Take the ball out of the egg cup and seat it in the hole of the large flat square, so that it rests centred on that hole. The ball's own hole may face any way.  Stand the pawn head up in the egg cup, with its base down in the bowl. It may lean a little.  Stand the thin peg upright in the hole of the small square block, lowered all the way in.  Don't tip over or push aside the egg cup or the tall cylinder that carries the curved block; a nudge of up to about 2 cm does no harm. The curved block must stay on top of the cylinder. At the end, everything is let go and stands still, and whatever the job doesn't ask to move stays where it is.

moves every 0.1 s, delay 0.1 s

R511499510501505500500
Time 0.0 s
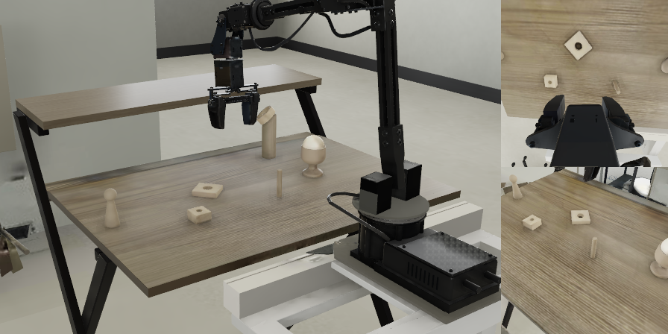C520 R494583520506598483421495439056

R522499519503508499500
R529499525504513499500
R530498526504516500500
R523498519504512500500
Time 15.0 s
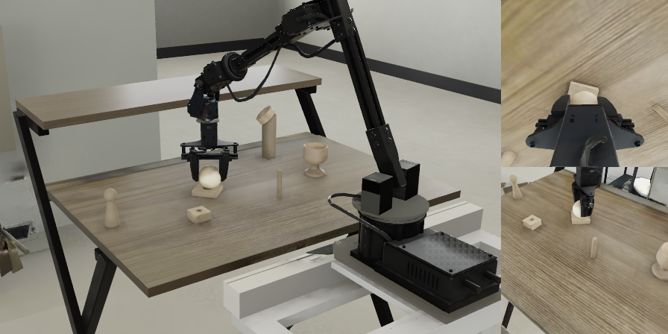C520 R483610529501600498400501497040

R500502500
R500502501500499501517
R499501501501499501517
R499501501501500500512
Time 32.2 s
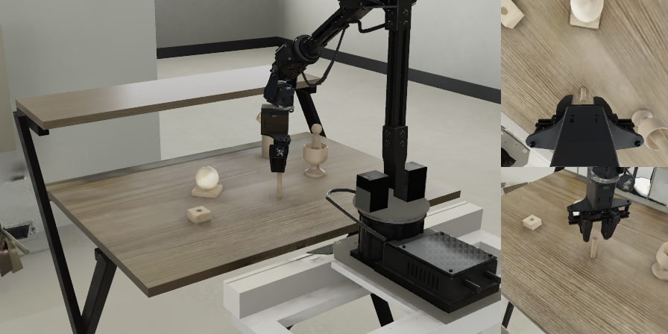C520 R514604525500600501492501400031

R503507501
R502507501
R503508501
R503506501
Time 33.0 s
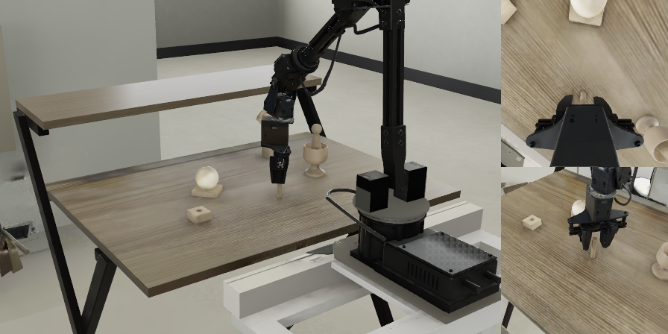C520 R514609525501600501493501400024

R502500501500499500484
R503501501500500500494
R502501501499500500494
R502500501500500500494
R502500501
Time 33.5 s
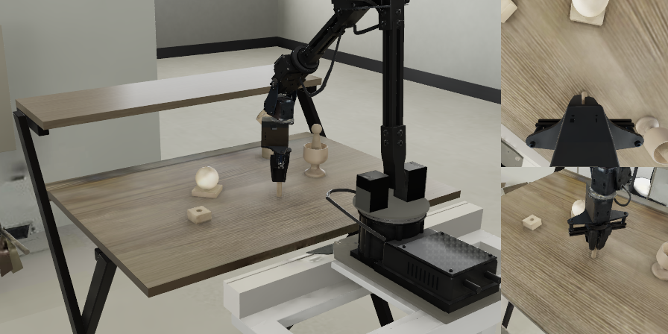C520 R514609525501600501494501400008

hold
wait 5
R498488498499500499494
R497476497
R483472490498498496494
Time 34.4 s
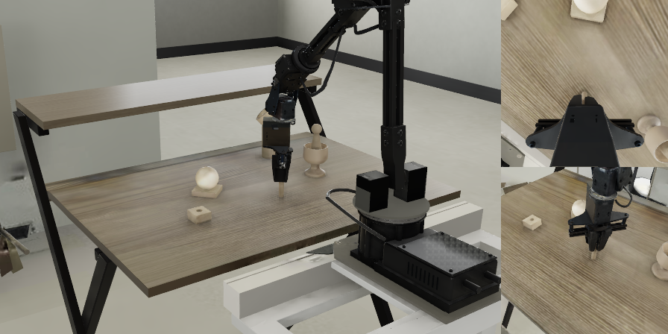C520 R515608524502600498494498400007

R469471484499497494494
R463479479498497493494
R464486478497497493494
R466490479497498492494
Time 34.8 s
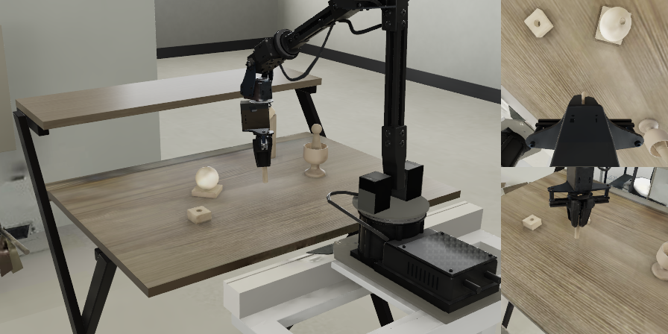C520 R505599518509599493500493400007

R478495486499499494494
R478498485499499494494
R473497481497500492494
R467497478497499492494
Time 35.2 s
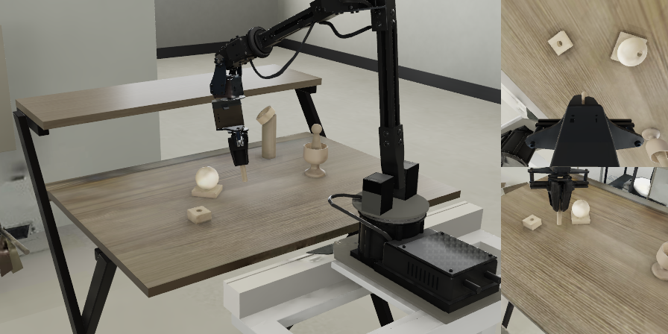C520 R496596512518598489504488401007

R477499484499500494494
R480502486499500495494
R479503485499502495494
R479504485500502496494
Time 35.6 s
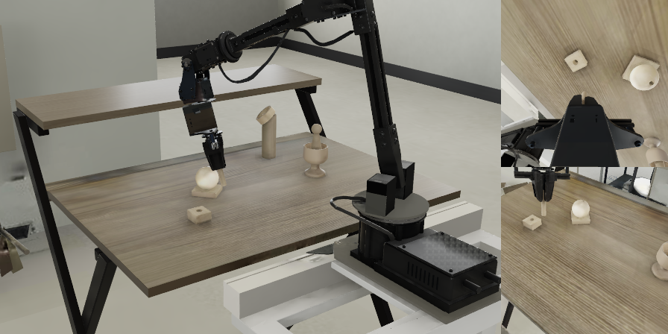C520 R487597507526596487507484402007

R483504485500501496494
R487502489500502497494
R491504492500503498494
R494506493501504499494
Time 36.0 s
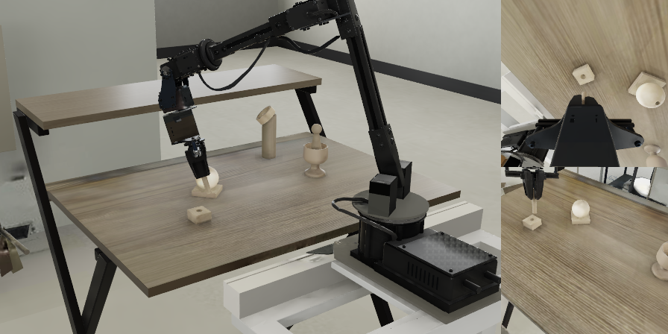C520 R482599503530595486510483402007

R495506494501504499494
R495506494501503499494
R495507495501504500494
R494506495502504500494
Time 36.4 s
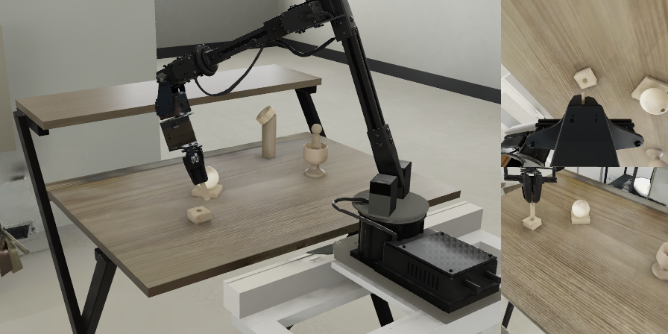C520 R481601502531594485509482402007

R495505495502504499494
R496503495501503499494
R497501496501503500494
R497500497502504500494
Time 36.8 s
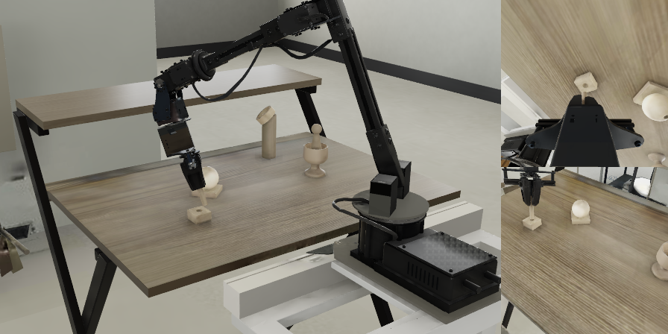C520 R480603502531594485509481402007

R497499497502504500494
R497499497502503500494
R497499497502503500494
R497499497
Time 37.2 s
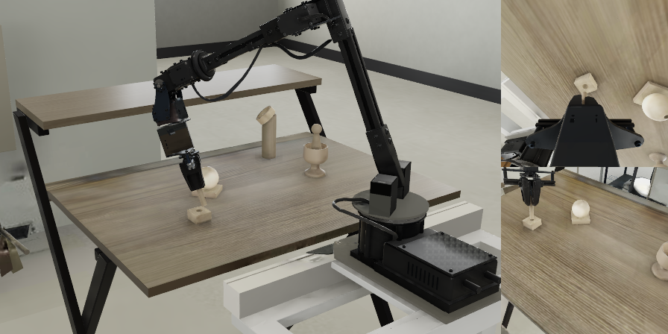C520 R480603501531594485508482402007

R498499498
R500500500
hold
hold
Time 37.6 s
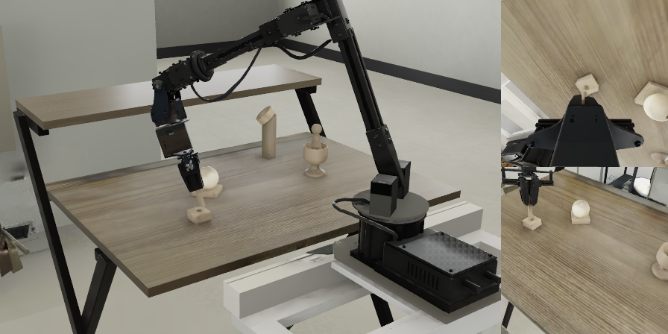C520 R480603501531594486507483402007

R501502499
R502506499
R502508500
R502509499
R502508499
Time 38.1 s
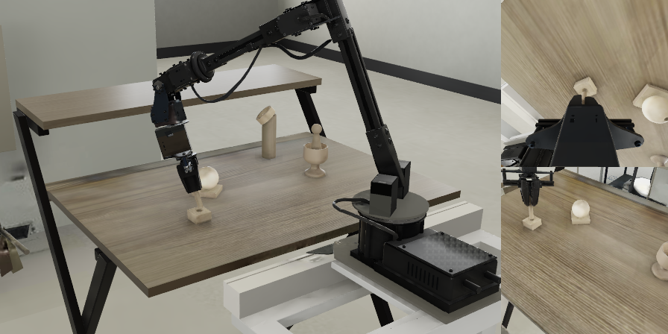C520 R479604501528595487507485401007

R502507499
R500507500
R498507501
R497506502
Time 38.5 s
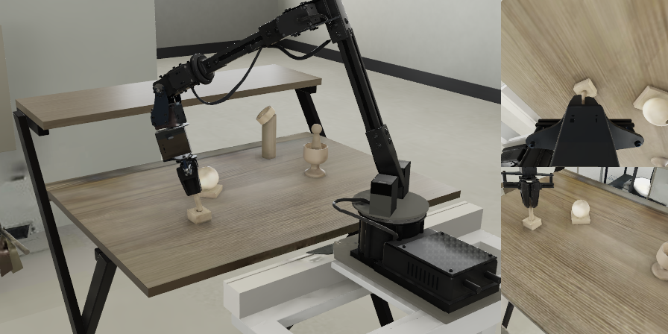C520 R479605501528595487507485401007

R497506502
R499506502
R498505502
R501506500501500502494
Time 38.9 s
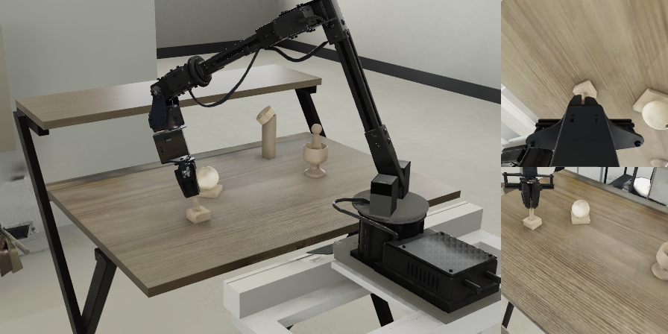C520 R478606501529595487507484401007

R504506499503500506494
R504503499505500510494
R506503498504500510494
R506501498504501509494
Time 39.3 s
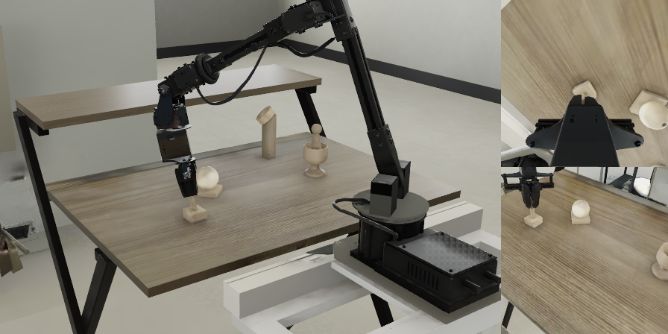C520 R477606502517598493508491401007

R507501497504500509494
R508501497504500509494
R508503497504500509494
R504503499503500506494
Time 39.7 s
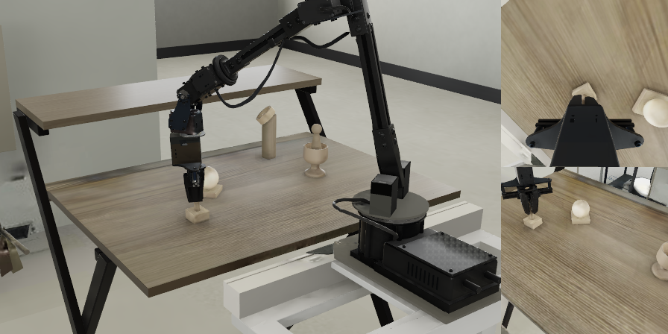C520 R479608501504600499508498400007

R502504500
R501505500
R502506500
R502504500
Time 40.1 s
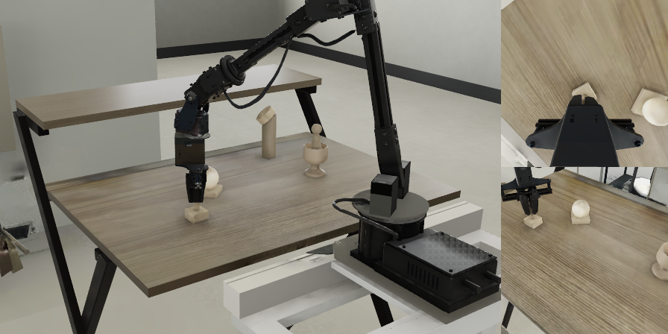C520 R479608501500600501508501400007

R502504499
R502504499
R503504499
R500500500500500500494
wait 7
R500500500500500500516
R500500500500500500516
R501501500500500500511
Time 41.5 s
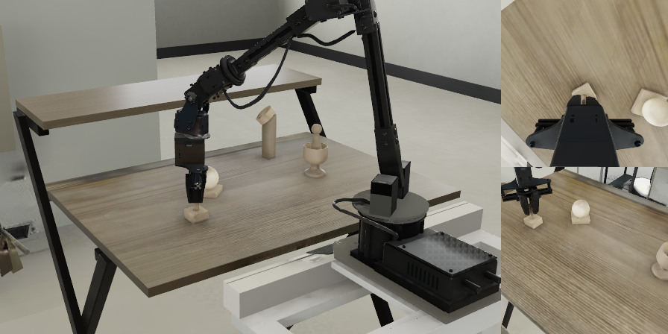C520 R479608501499600501508501400015

hold
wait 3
R500492500
R500485500
R500476500500500500534
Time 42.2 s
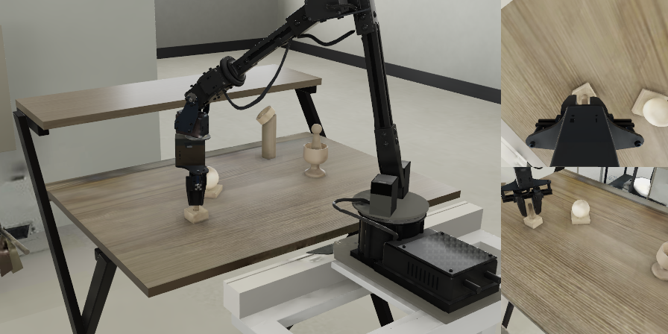C520 R480608501500600501508501400022

R500467500500500500534
R506464497501500502521
R515464493
R512477495
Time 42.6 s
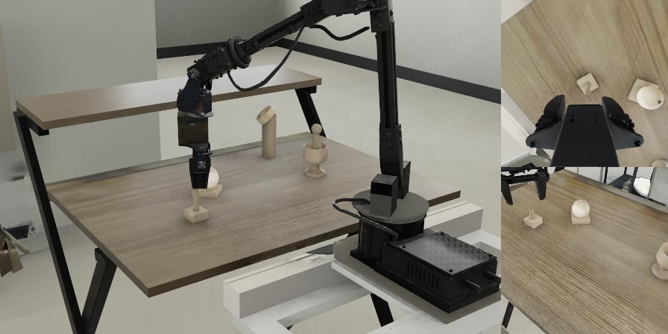C520 R482597499500600500508500400055

R504490499
R502498500
R502499500
R502499500
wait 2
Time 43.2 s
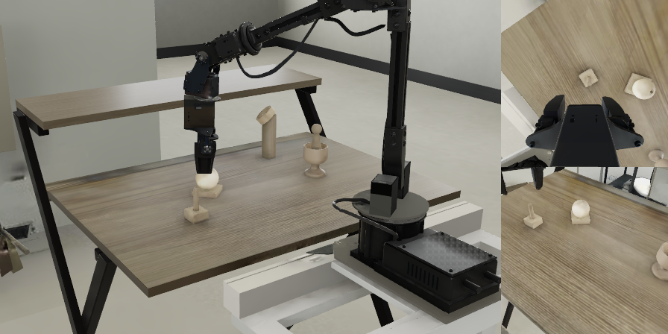C520 R483593499498600502508502400055

hold
hold
hold
hold
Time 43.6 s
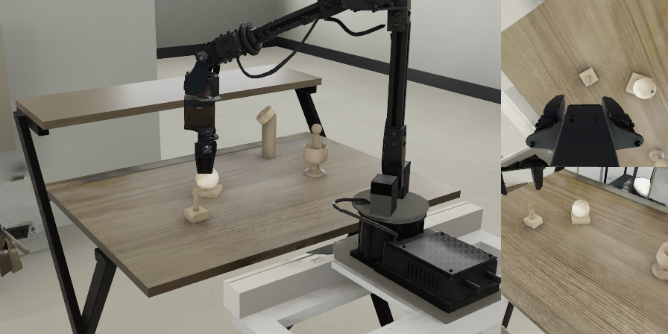C520 R483593499498600501508501400055

hold
hold
hold
hold
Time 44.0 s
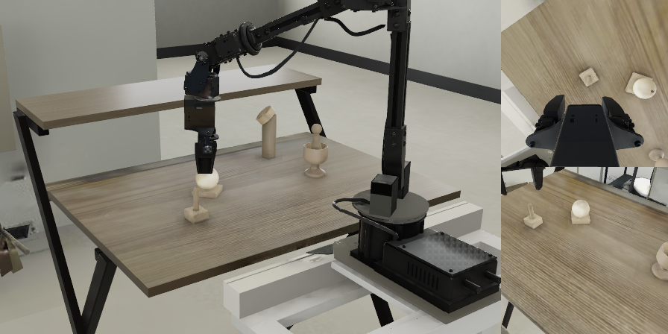C520 R483593498498600501508501400055

hold
hold
hold
hold
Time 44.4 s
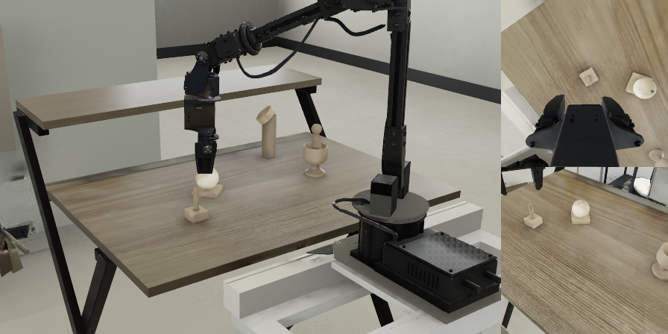C520 R483593498498600501508501400055

done
